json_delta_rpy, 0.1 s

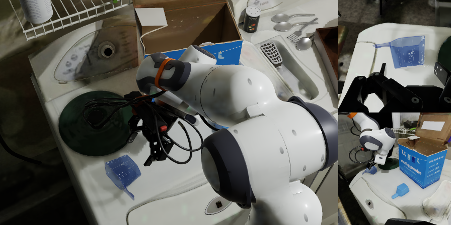R 435 90 91, -13 62 -78, 99 16 -4, 87. Camera -171 280 1193, 52 -24 -82, -43 -90 0

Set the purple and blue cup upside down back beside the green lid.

{"arm": {"position": {"x": -0.4, "y": 0.4, "z": 0.5}}}
